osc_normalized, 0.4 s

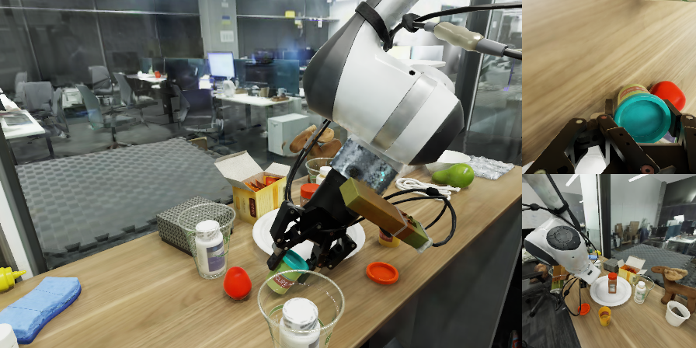R 561 101 41, 34 49 -80, 46 66 60, 50. Camera 298 433 368, 64 -68 -37, -74 -67 -4

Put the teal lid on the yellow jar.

[-0.003, 0.001, 0.000, 0.000, 0.000, 0.000, 0.75]
